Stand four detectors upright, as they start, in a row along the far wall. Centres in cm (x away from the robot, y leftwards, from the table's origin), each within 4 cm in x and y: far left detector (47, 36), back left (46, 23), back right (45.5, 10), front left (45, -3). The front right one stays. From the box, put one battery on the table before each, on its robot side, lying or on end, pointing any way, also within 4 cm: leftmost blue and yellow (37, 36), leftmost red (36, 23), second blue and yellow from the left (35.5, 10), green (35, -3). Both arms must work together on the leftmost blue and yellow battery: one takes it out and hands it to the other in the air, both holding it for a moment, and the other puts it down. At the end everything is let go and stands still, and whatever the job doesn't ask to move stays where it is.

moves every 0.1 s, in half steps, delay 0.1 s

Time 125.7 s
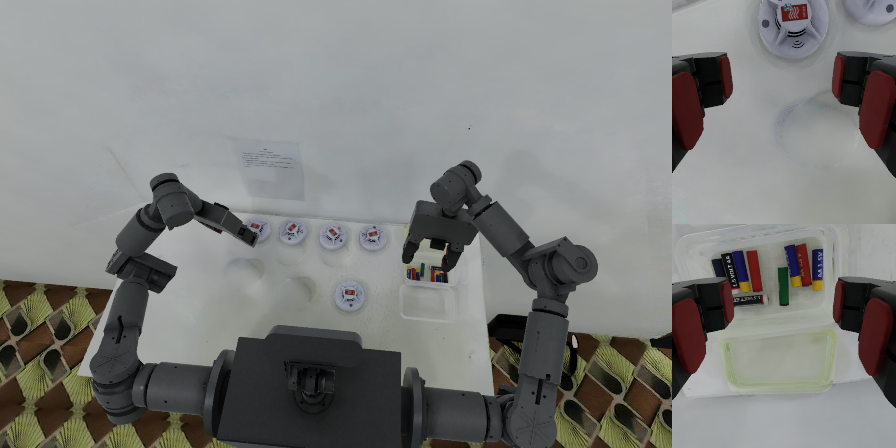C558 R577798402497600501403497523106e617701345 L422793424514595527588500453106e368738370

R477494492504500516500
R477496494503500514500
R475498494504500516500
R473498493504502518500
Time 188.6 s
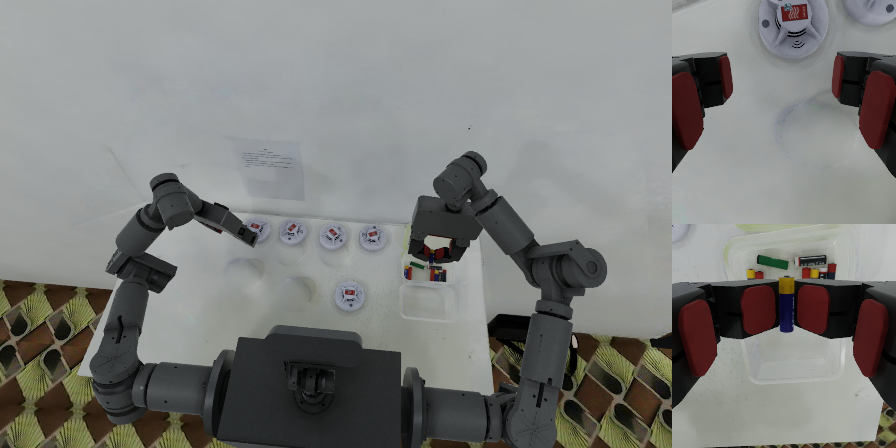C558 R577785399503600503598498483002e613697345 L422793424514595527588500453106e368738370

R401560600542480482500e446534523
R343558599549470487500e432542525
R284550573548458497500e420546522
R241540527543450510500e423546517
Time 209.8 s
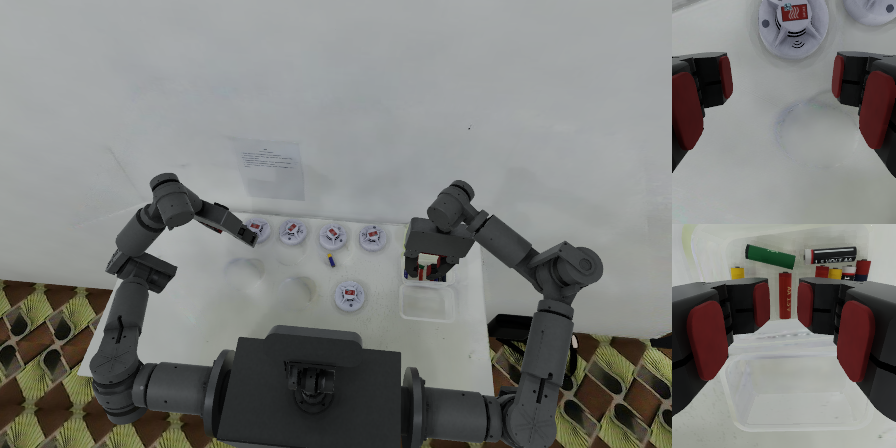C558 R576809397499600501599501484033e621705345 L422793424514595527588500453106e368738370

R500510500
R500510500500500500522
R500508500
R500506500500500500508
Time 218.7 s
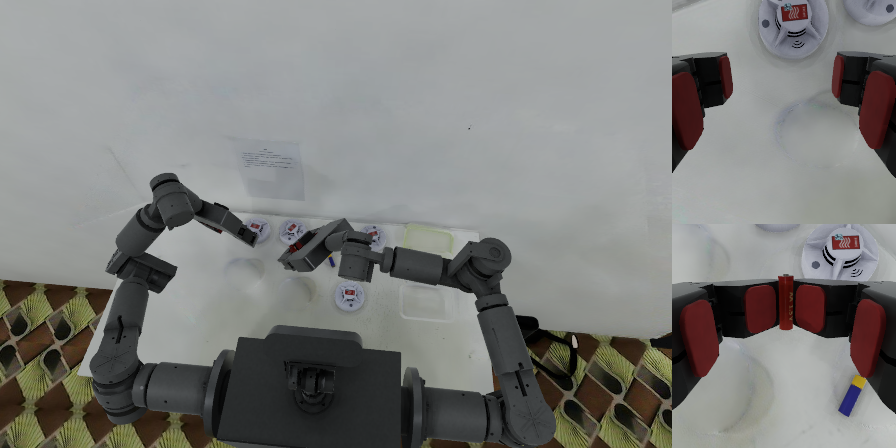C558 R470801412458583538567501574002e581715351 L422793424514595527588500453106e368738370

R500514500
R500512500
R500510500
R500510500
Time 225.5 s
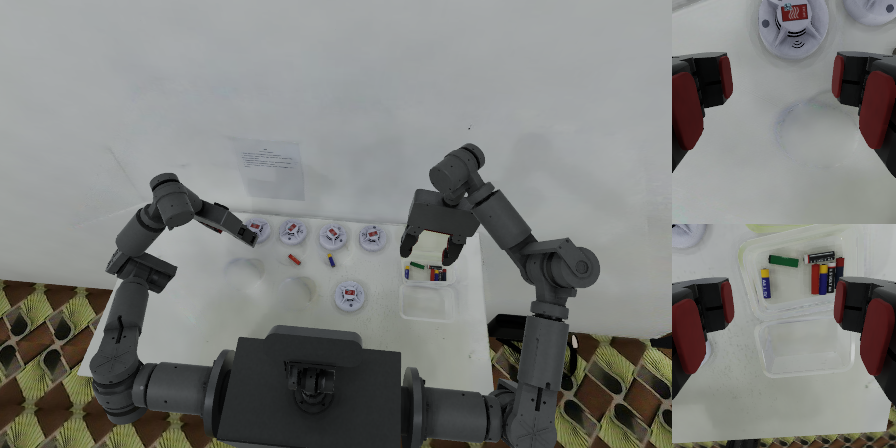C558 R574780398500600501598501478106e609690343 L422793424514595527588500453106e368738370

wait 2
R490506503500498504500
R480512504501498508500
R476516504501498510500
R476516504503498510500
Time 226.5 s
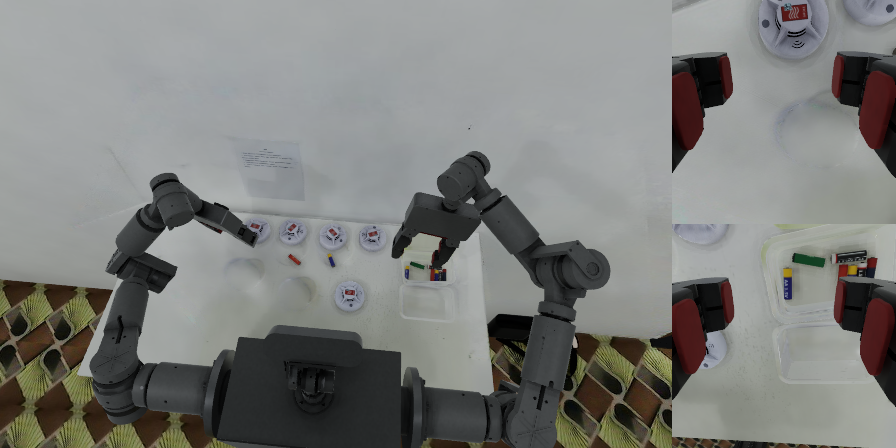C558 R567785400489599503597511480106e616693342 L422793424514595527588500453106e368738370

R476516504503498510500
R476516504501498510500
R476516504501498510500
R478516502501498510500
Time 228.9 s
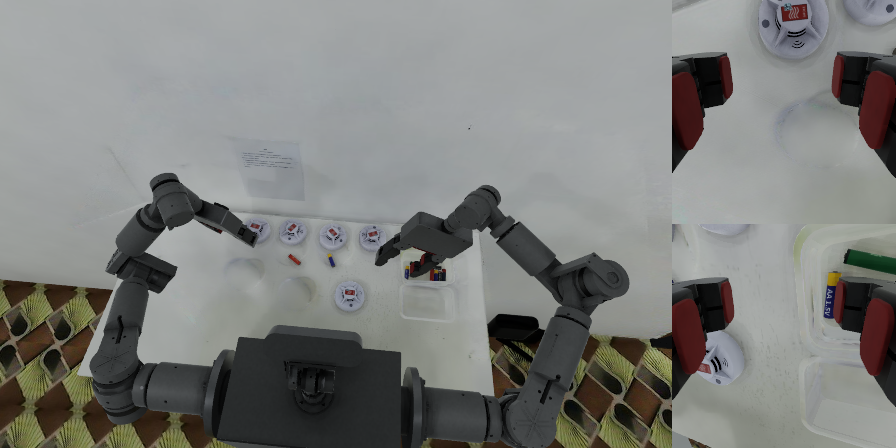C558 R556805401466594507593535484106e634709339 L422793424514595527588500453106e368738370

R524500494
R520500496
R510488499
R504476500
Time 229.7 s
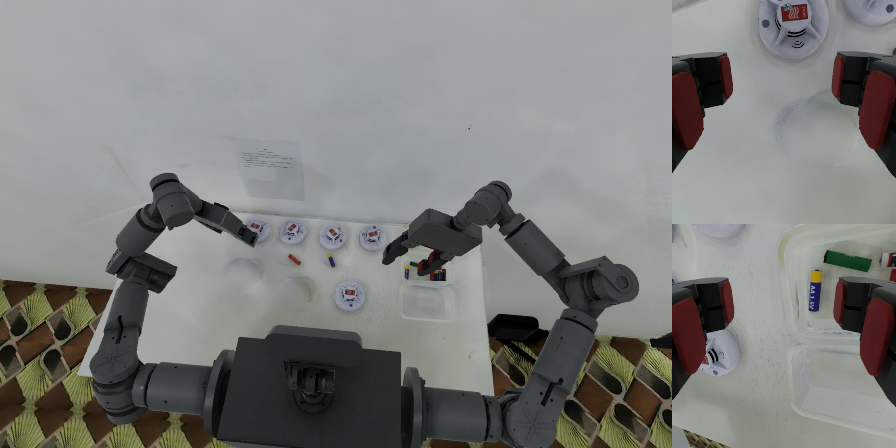C558 R561799400467594507593533484106e635706338 L422793424514595527588500453106e368738370

R512484499497500490500
R520494498497500486500
R522498498496502484500
R520498498497502486500
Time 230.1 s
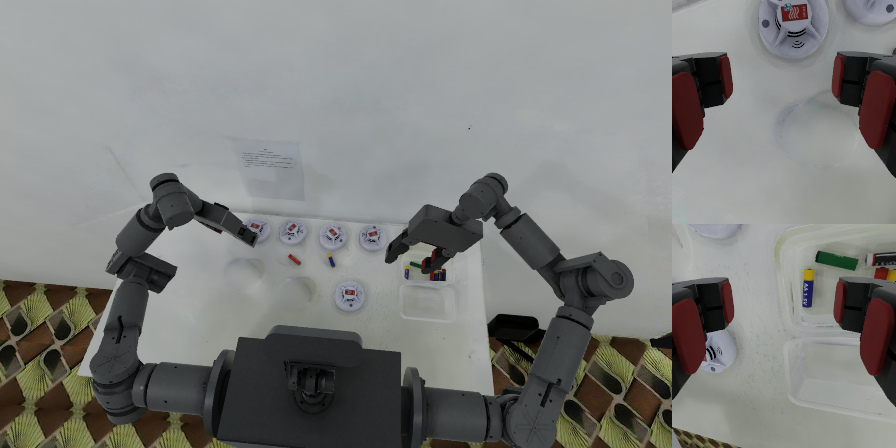C558 R563796400474596505595527483106e630702339 L422793424514595527588500453106e368738370

R518500498499502488500
R516500496499500488500
R514500499497500490500
R512502499497500490500
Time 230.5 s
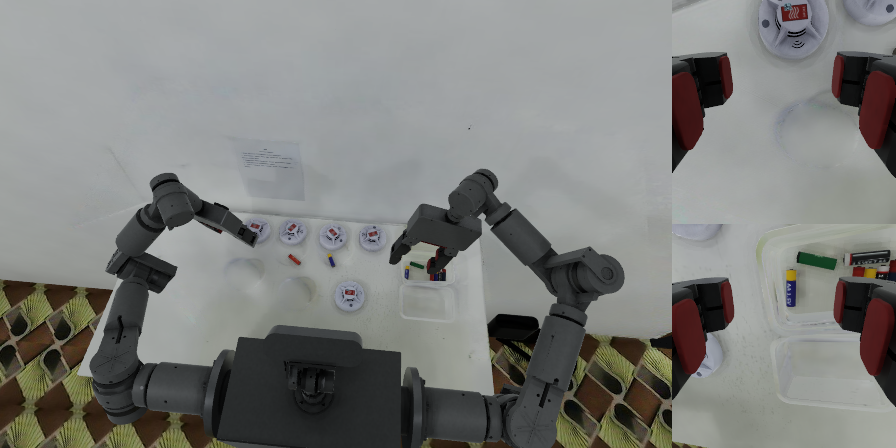C558 R567796400482598504597518482106e626700341 L422793424514595527588500453106e368738370

R512502499499502490500
R512500499499502492500
R510500499
R508502499500500496500
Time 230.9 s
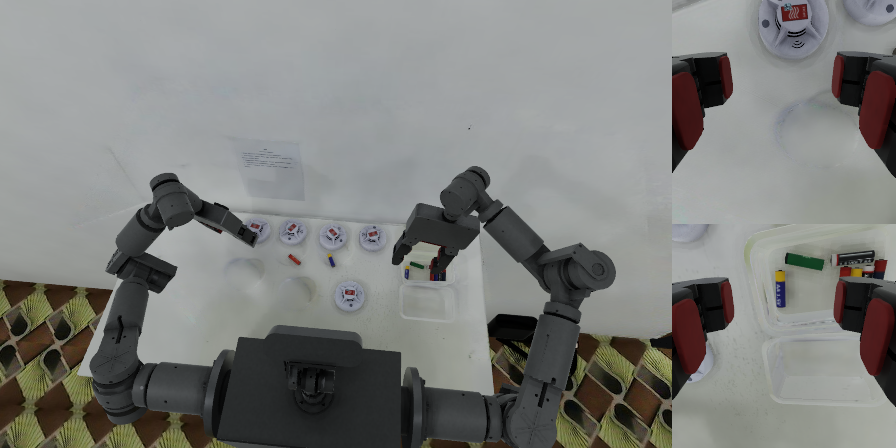C558 R569796399488599503597512481106e622699342 L422793424514595527588500453106e368738370

R506504499499500494500
R506504499499500494500
R506502499498500496500
R506502499498500496500
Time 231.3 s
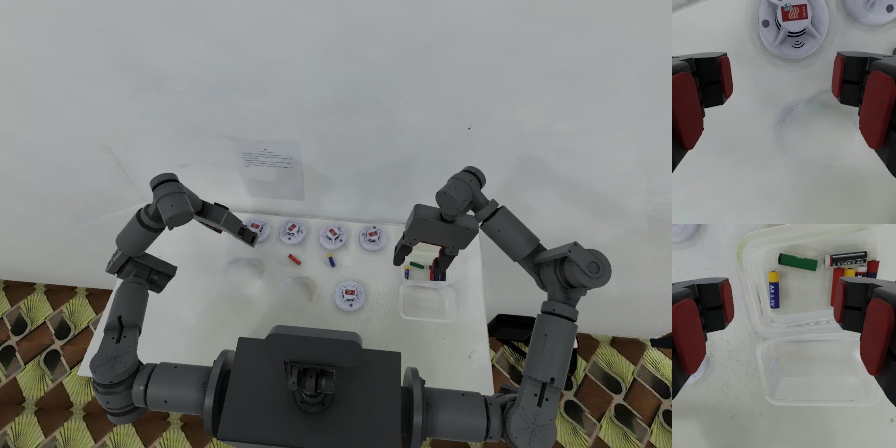C558 R571797399492600502598509480106e620699343 L422793424514595527588500453106e368738370

R506502499
R504502500500500496500
R504502500
R504502498500500496500
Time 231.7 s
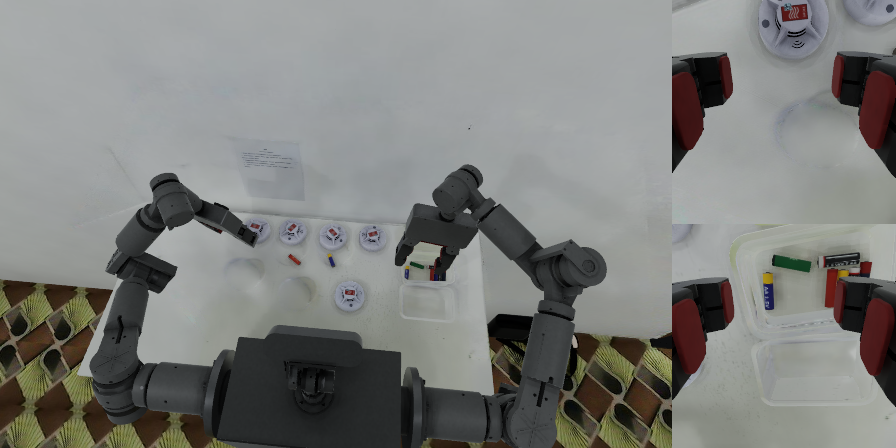C558 R572797399494600502598506480106e618698344 L422793424514595527588500453106e368738370

R504502498
R506502499500500496500
R506502499
R504502500500500496500
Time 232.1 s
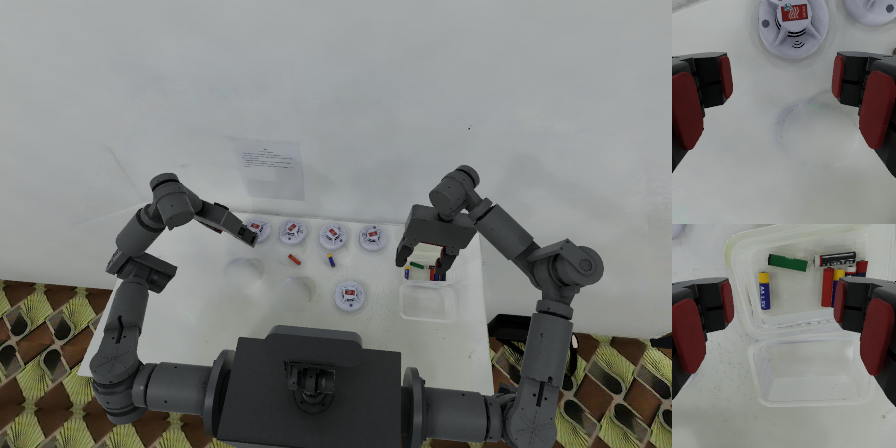C558 R573798399496600501598504480106e617698344 L422793424514595527588500453106e368738370

R504502500
R504502500500500496500
R504502500
hold
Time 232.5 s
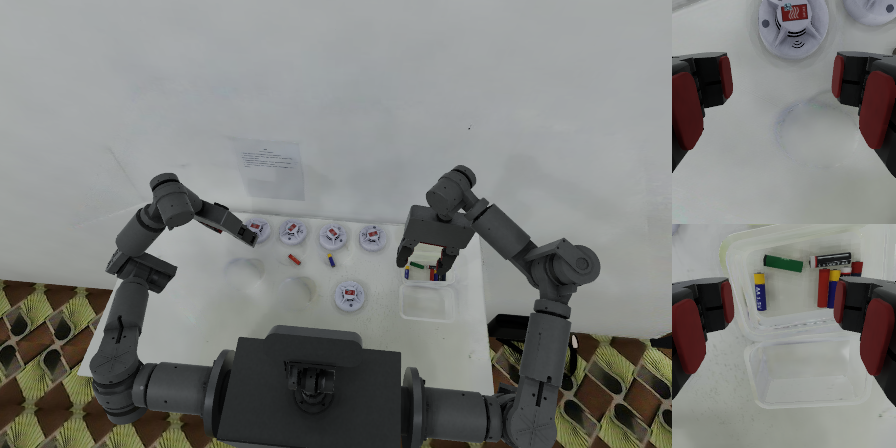C558 R574798399499600501598501480106e616698344 L422793424514595527588500453106e368738370

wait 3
R488498501500500504500
R476498502501500510500
R472498503501500512500
R472498505503498512500
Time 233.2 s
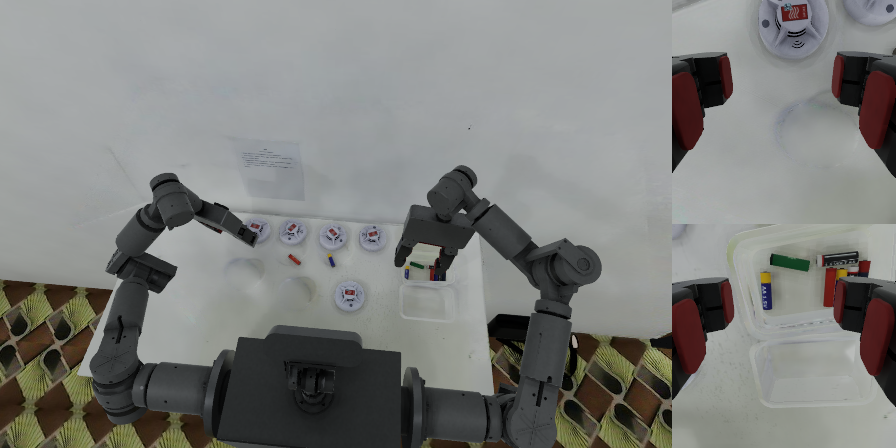C558 R571798399496600501598505480106e617699344 L422793424514595527588500453106e368738370

R472496505503498512500
R472496503501498512500
R472498503501500512500
R470498505503500512500
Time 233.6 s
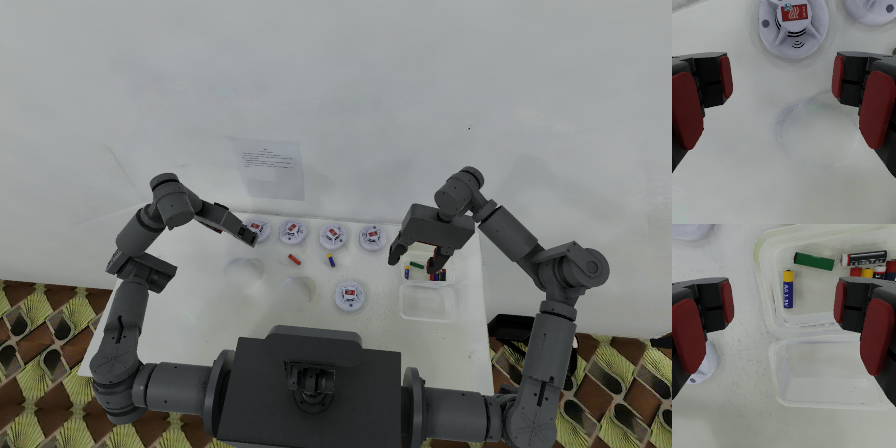C558 R565797400487599503597513481106e620700343 L422793424514595527588500453106e368738370

R472496505503498512500
R472496505503498512500
R472498505501498512500
R478500502501500510500
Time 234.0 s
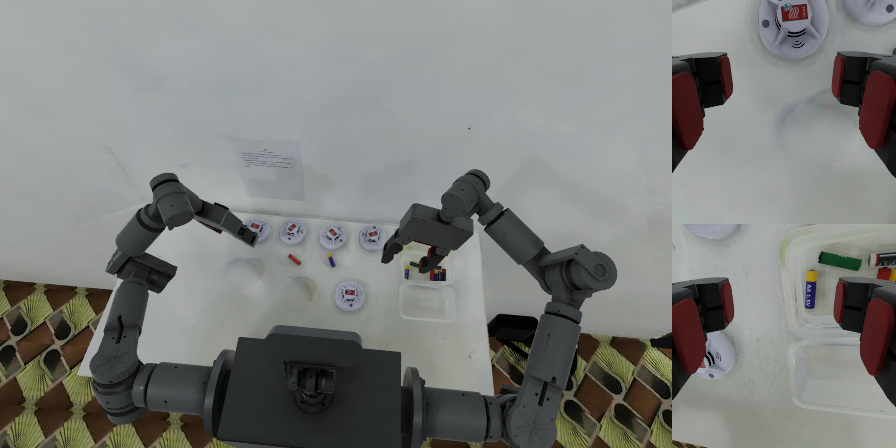C558 R559797401479598504596522483106e624701342 L422793424514595527588500453106e368738370

R480504502501500510500
R476508502503498510500
R474510502503498510500
R472510503501498512500
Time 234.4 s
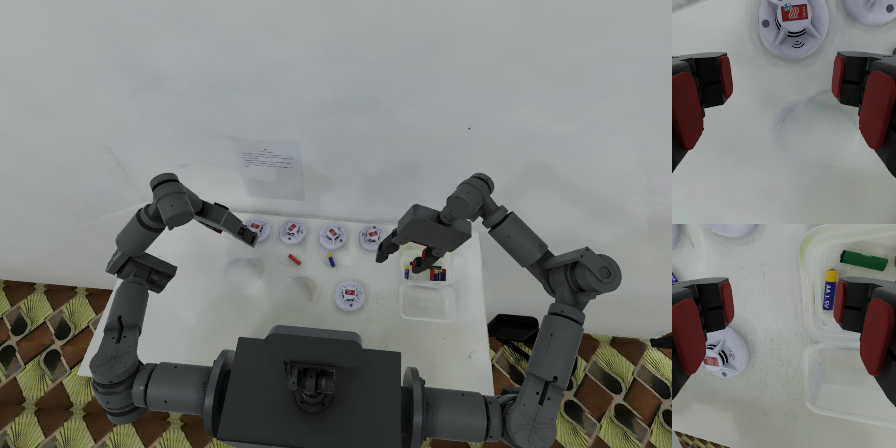C558 R555798401472596506594529484106e627704342 L422793424514595527588500453106e368738370

R476510504501500512500
R488518503
R496526500
R498530498
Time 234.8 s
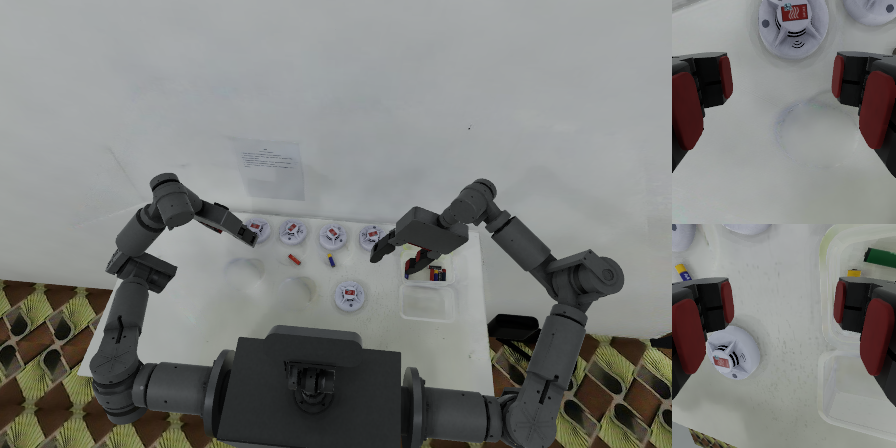C558 R551800402466594506592535484106e630707341 L422793424514595527588500453106e368738370

R500522500
R504514500
R508510499
R516504496
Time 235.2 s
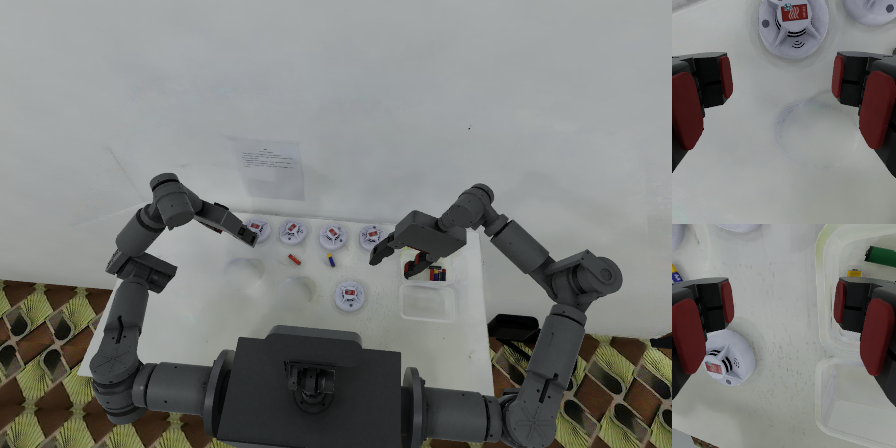C558 R551804402465594506592535484106e631709341 L422793424514595527588500453106e368738370

R524500496
R530502495
R529502493
R520500496
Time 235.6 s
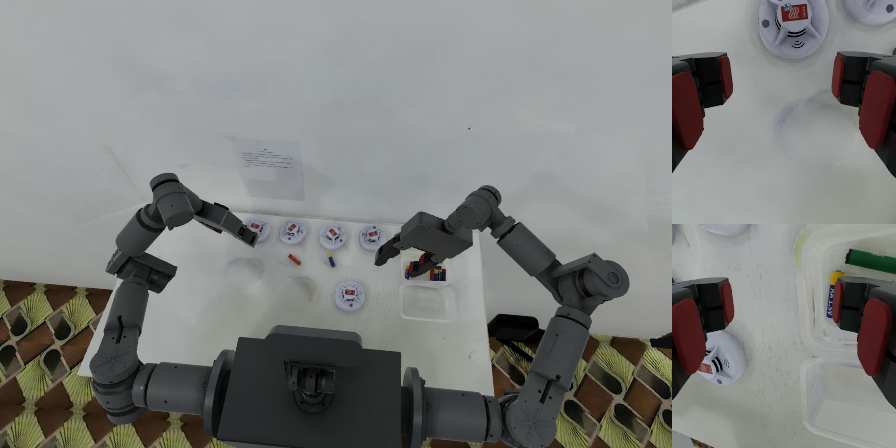C558 R556805401465594507592535484106e634709339 L422793424514595527588500453106e368738370

R520500494
R526500494
R520500496
R510488499500500498500
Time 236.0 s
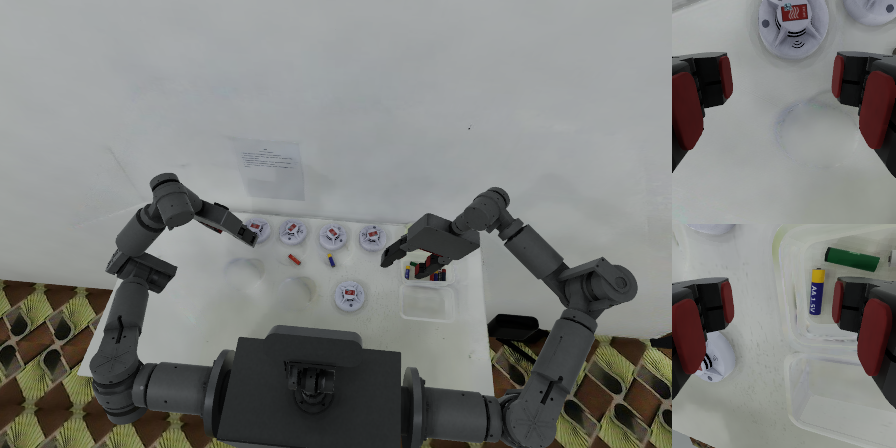C558 R560805400465594507592535484106e637709337 L422793424514595527588500453106e368738370

R504476500
R504470500500500498500
R504470500
R502472500500500496500
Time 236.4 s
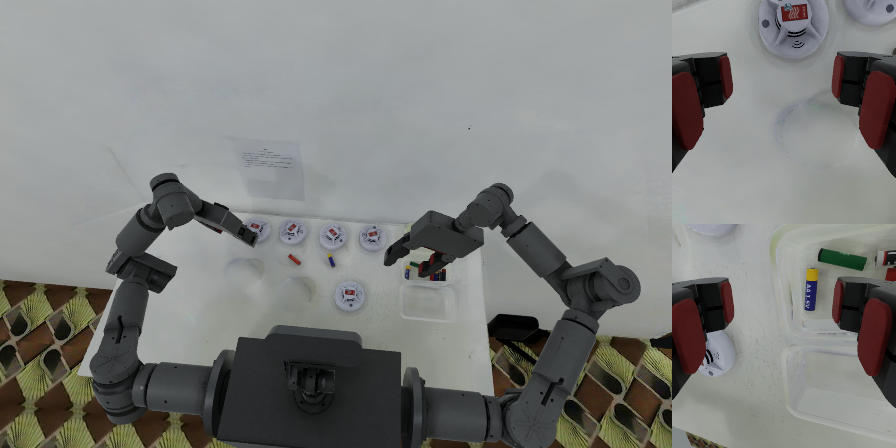C558 R562801400467594506593534484106e636707337 L422793424514595527588500453106e368738370

R502474500
R512484499499500492500
R522494498497500486500
R524498498496502484500
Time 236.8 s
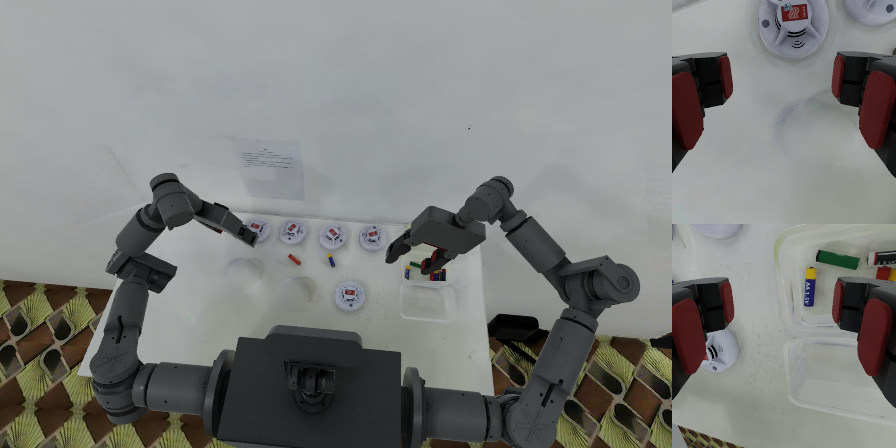C558 R563796400471596506594530484106e634704338 L422793424514595527588500453106e368738370

R520498496497502486500
R518500498499500488500
R516500498499500488500
R516500498497502488500
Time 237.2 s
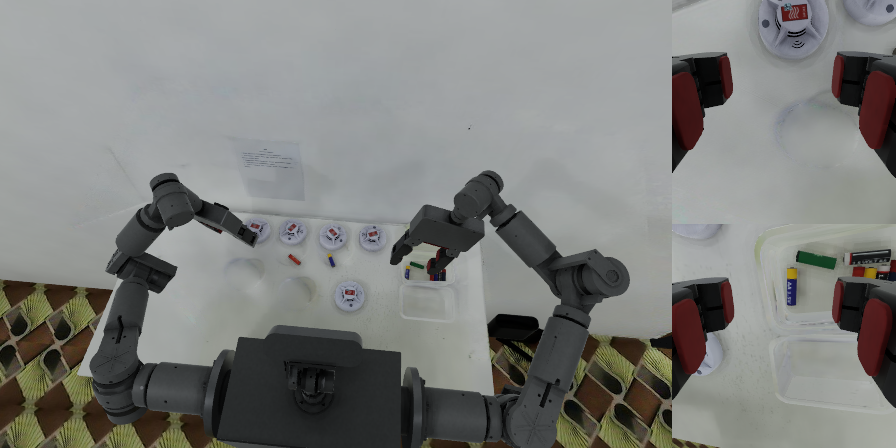C558 R568796399480598504596520482106e628701340 L422793424514595527588500453106e368738370

R514500499497502490500
R512502499499500492500
R512502499499500492500
R510500499499500494500
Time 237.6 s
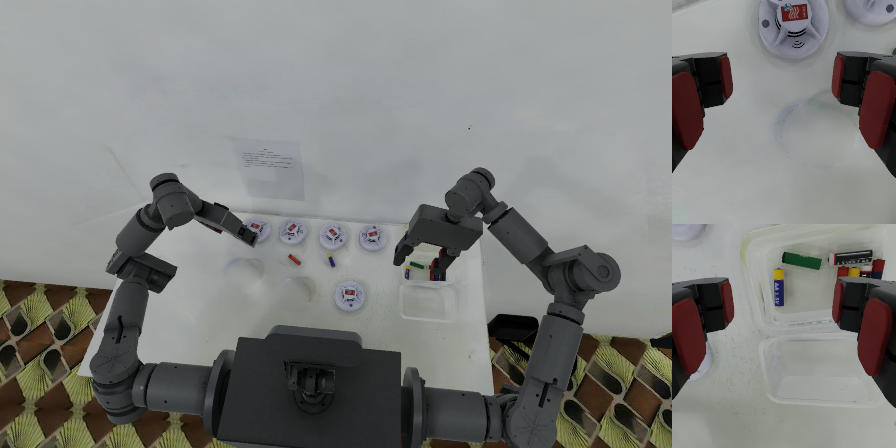C558 R570797399487599503597513481106e624699342 L422793424514595527588500453106e368738370

R506500499499500494500
R508502499
R508504499500502496500
R506504499500502496500
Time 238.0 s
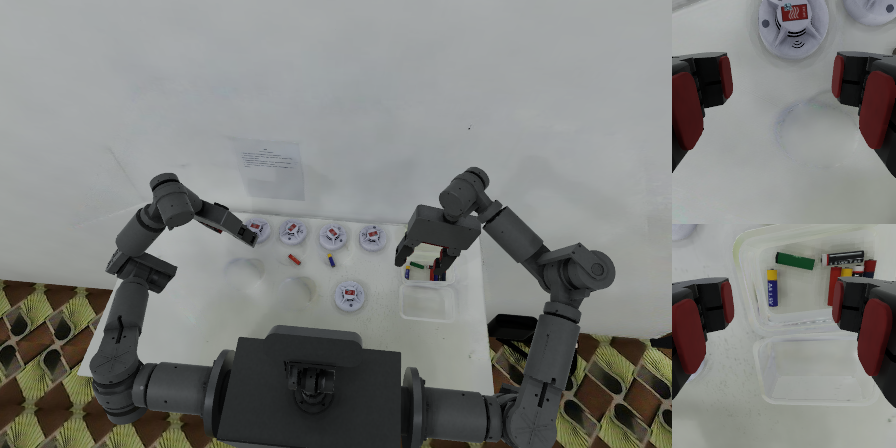C558 R572797399491600502598509481106e622699342 L422793424514595527588500453106e368738370

R506502499498500496500
R504502500498500496500
R504502500
R504502500500500496500
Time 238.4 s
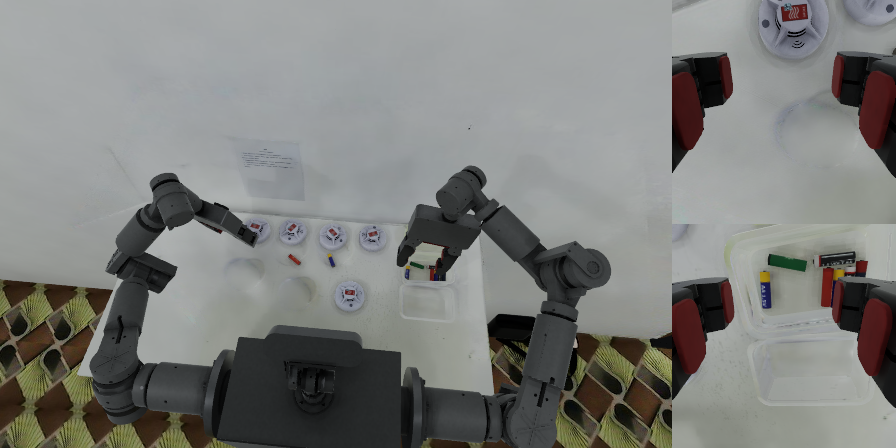C558 R573797399494600502598507480106e620699343 L422793424514595527588500453106e368738370

R506502499
R506502497500500496500
R504502498
R504502500500500496500
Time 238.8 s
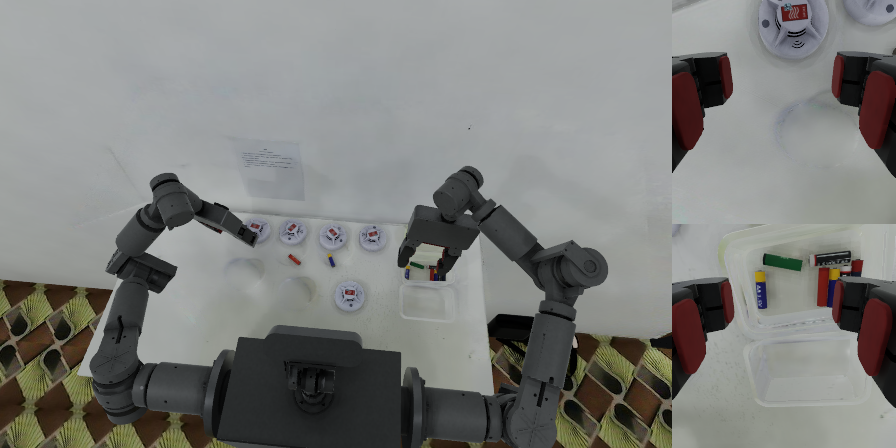C558 R574798399496600501598504480106e619699343 L422793424514595527588500453106e368738370

R504502500
R504502500
R504500500500500498500
R506502499500500496500
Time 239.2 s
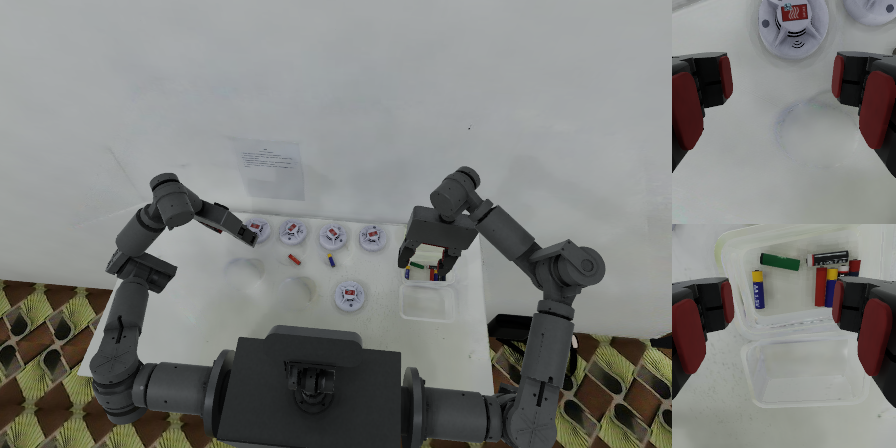C558 R575798398498600501598503480106e618699344 L422793424514595527588500453106e368738370

R504502500
hold
hold
hold
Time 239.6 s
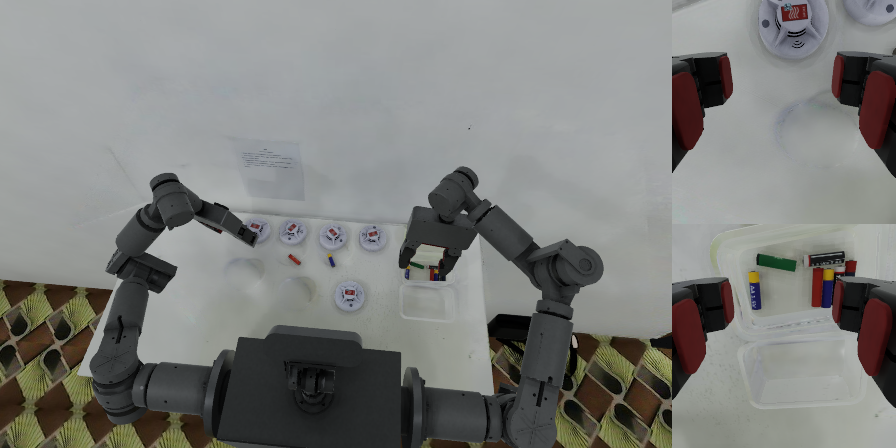C558 R575799398499600501598501480106e618699344 L422793424514595527588500453106e368738370

hold
R488498503500500504500
R478496504501498508500
R472496505501498512500
R470498505501498512500
R480498502501498508500
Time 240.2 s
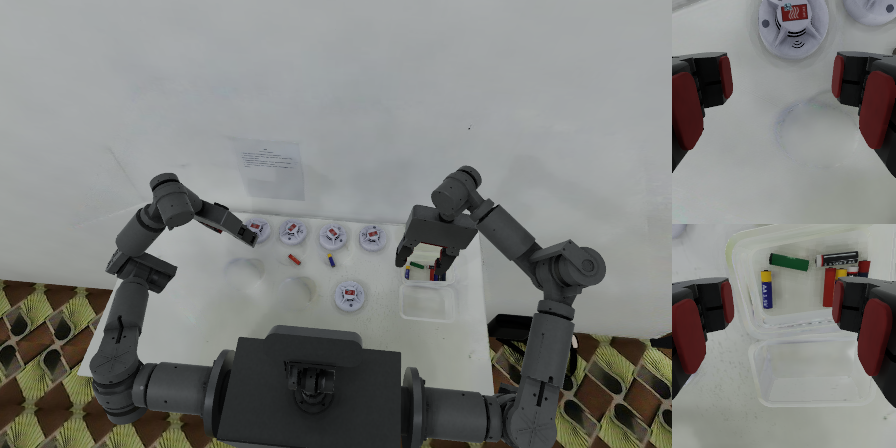C558 R572798399494600501598506481106e619699344 L422793424514595527588500453106e368738370

R482498502503498508500
R476498504503498510500
R472496505501498510500
R470496505501498510500
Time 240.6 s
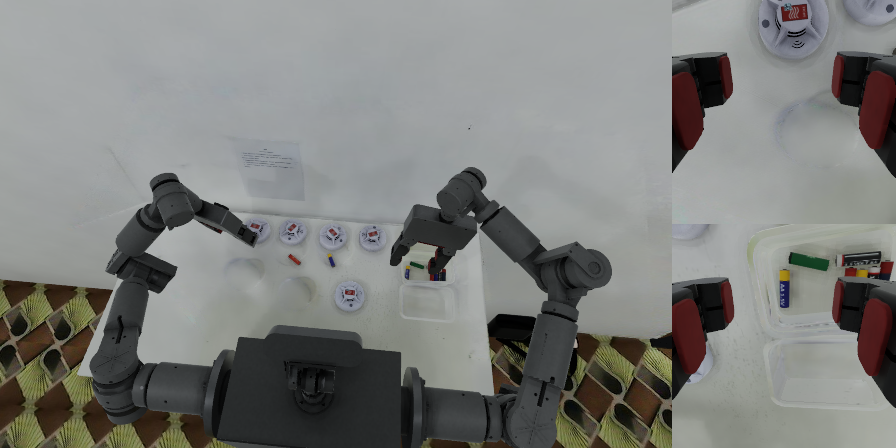C558 R567797400487599503598513482106e621700343 L422793424514595527588500453106e368738370

R470496505503498512500
R472498505503498512500
R484498504501500506500
R482498502501498506500
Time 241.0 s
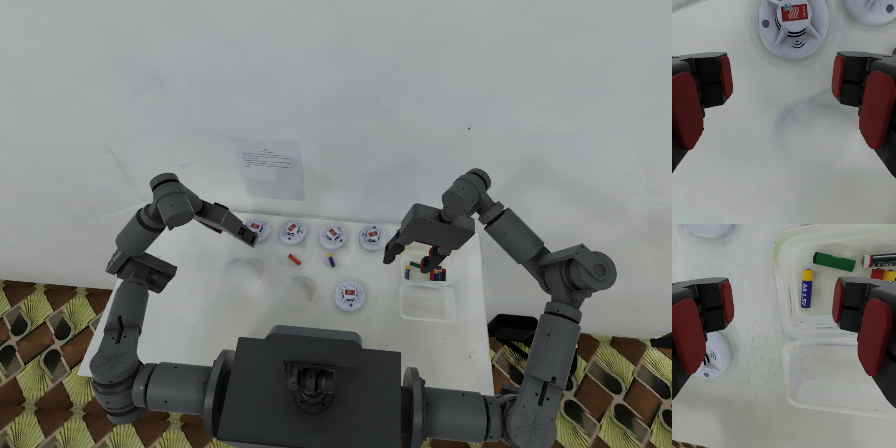C558 R561797401480598504597520484106e624701343 L422793424514595527588500453106e368738370

R476498502501498510500
R470498503503498512500
R472498505503498510500
R474498504501498510500
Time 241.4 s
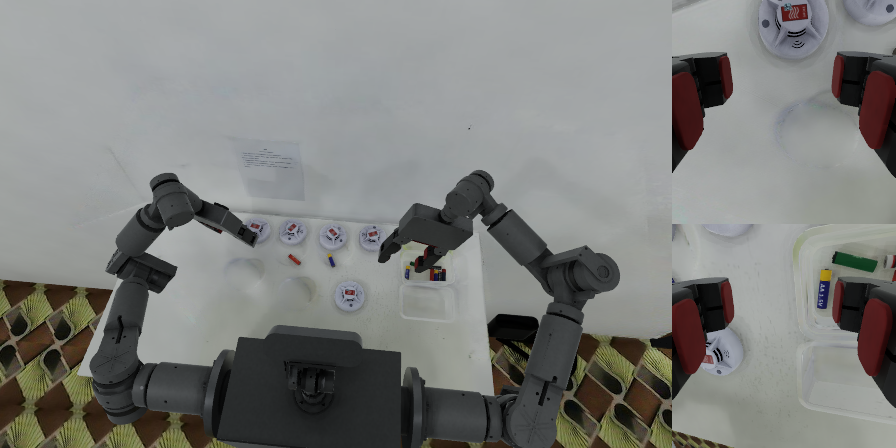C558 R557796401474596505595526485106e625703342 L422793424514595527588500453106e368738370

R476498504501498510500
R482500504501498508500
R488508501
R492514501
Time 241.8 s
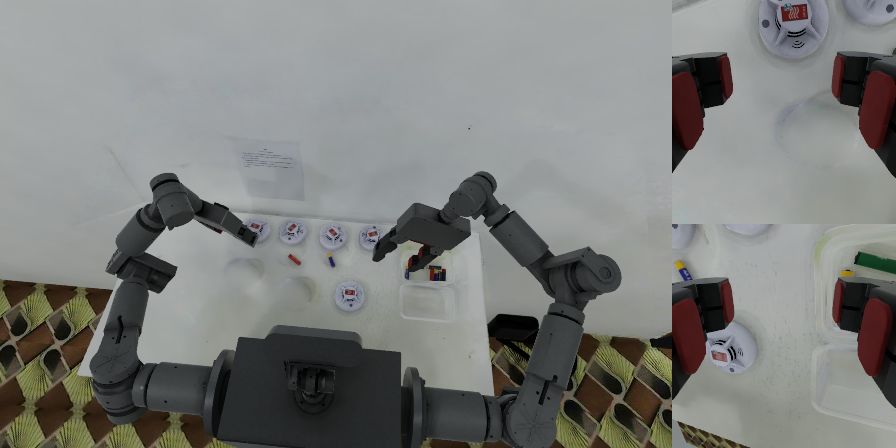C558 R552796402468595505594532487106e627704342 L422793424514595527588500453106e368738370

R494514501500500502500
R496514500
R496514502
R496512500500500502500
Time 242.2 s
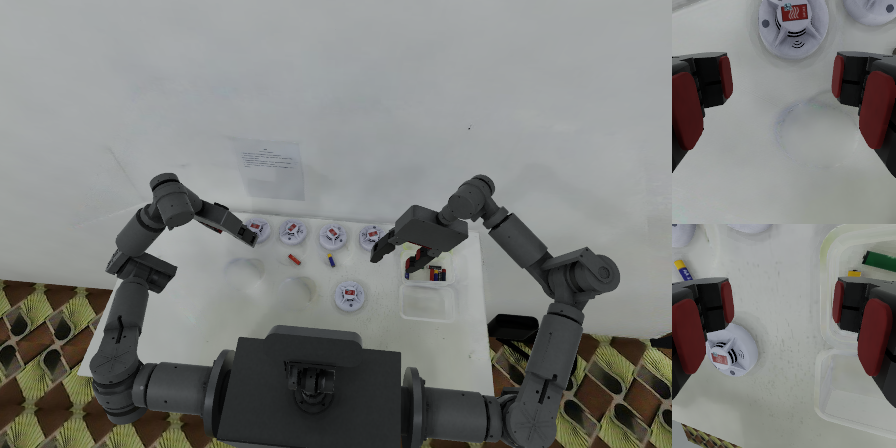C558 R551799402467594505593534487106e627706342 L422793424514595527588500453106e368738370

R496510500
R498508500
R500508500
R500508500
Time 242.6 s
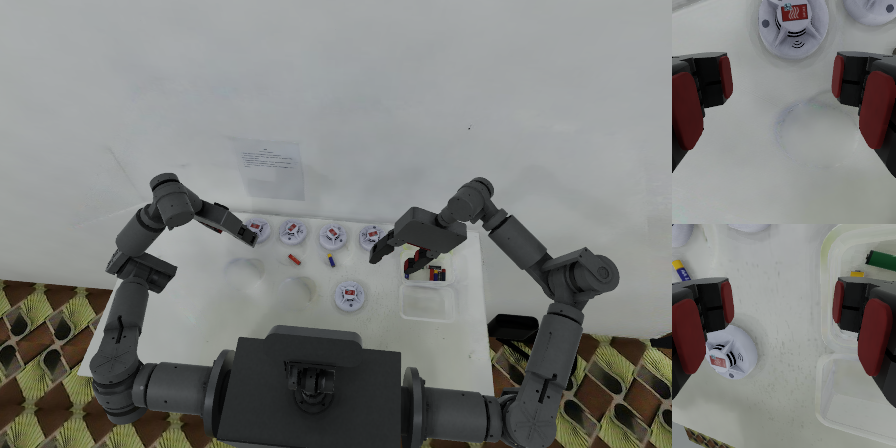C558 R550801402466594505593534487106e628707342 L422793424514595527588500453106e368738370

R500508500
R498506500
R500506500
R500506500
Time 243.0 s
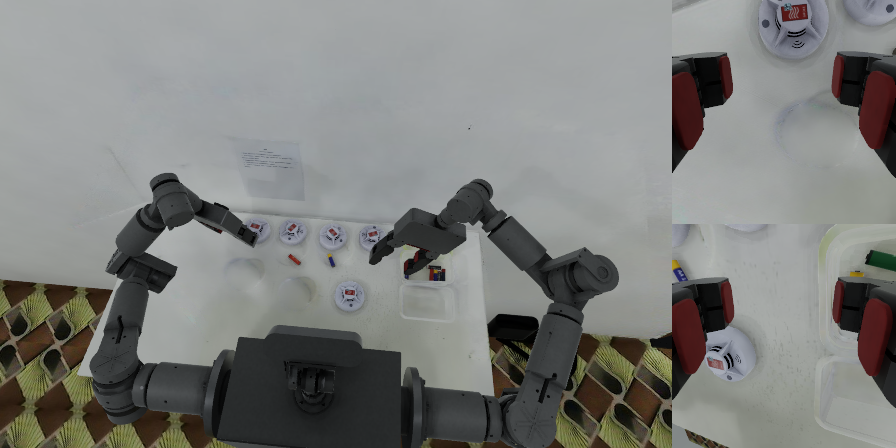C558 R550802402466594505593534487106e628708342 L422793424514595527588500453106e368738370

R500504500
R500504500
R500506500
R498506502
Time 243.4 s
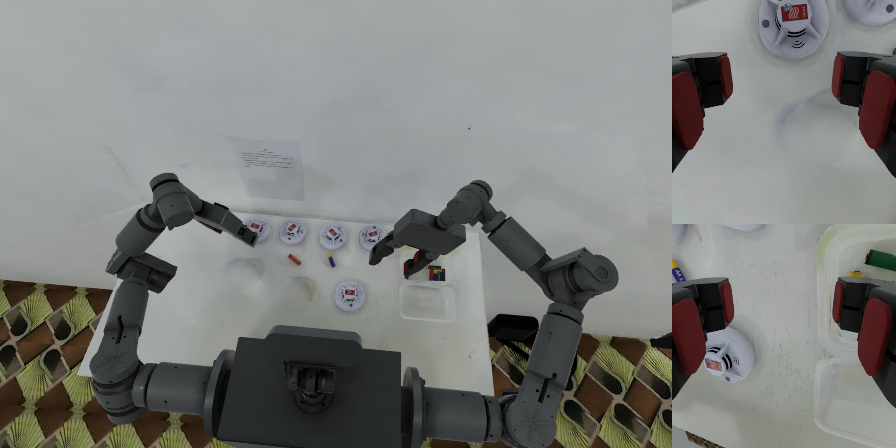C558 R550803402466594505593534487106e628708342 L422793424514595527588500453106e368738370

R498504500
R500504500
R500504500
R500504500
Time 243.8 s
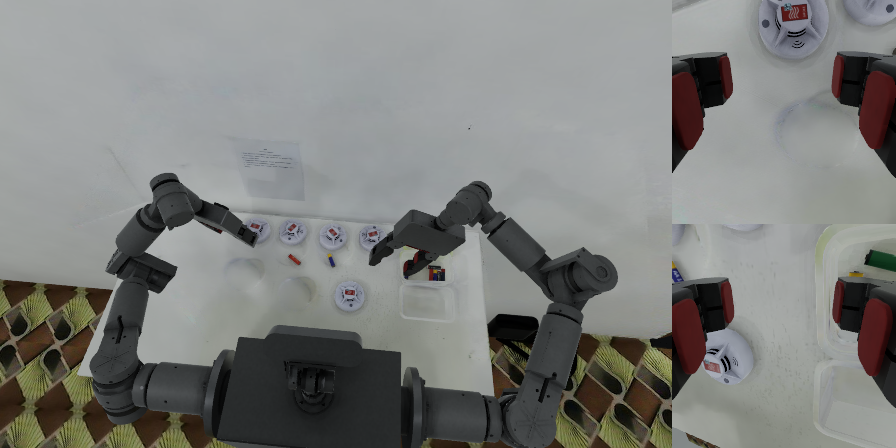C558 R550804402466594505593534487106e628709342 L422793424514595527588500453106e368738370

R500506500
R500504500
hold
hold
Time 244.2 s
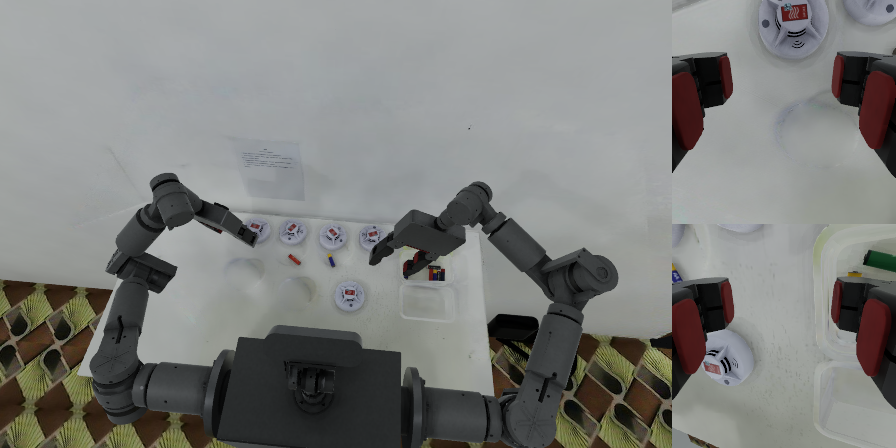C558 R550805402466594505593535486106e629709342 L422793424514595527588500453106e368738370

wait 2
R506502499
R514502497
R522502494502500498500
R525504492500500496500
R527504493
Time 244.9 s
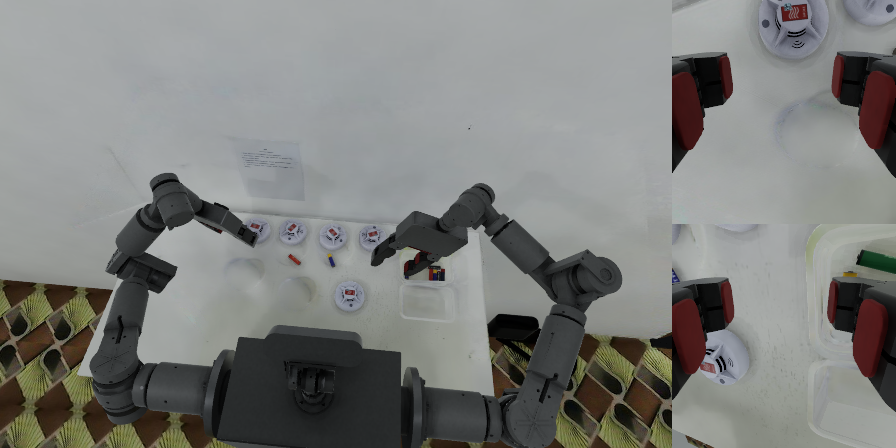C558 R552805402466594506593534487105e631709341 L422793424514595527588500453106e368738370

R526502494500502496500
R527502493499502494500
R527502493
R518490496500502496500
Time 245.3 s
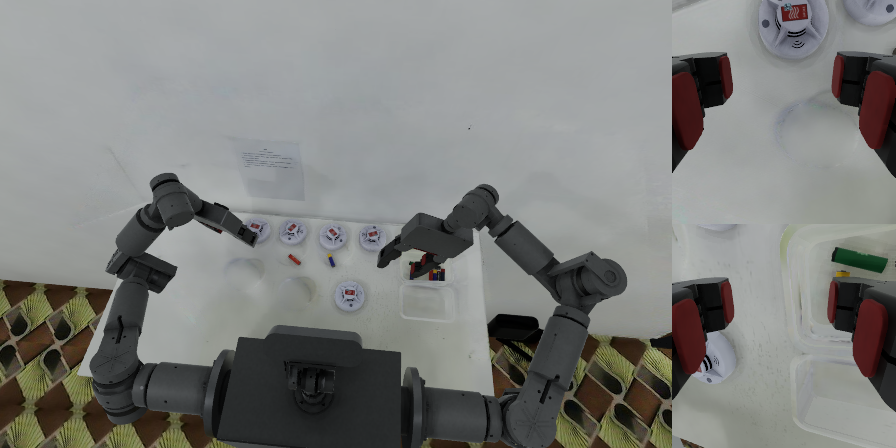C558 R558805400469595506594531486106e632708340 L422793424514595527588500453106e368738370

R510478499
R506472499500500496500
R506472499
R506472497500500496500
